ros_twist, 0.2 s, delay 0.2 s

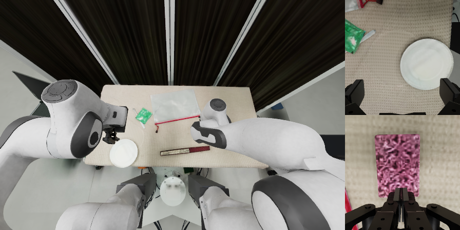R 438 -184 51, 0 -1 -100, -100 -3 0, 1. L 333 257 307, 0 1 -100, -100 -1 0, 85. Camera 197 10 866, 36 1 -93, 3 -100 0

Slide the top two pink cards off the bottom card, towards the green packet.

right_twist: {linear: {x: 0.000, y: 0.001, z: -0.002}, angular: {x: 0.00, y: 0.00, z: 0.00}}
right_gripper: {position: 0.000}
left_twist: {linear: {x: 0.000, y: 0.000, z: 0.000}, angular: {x: 0.00, y: 0.00, z: 0.00}}
left_gripper: {position: 0.085}
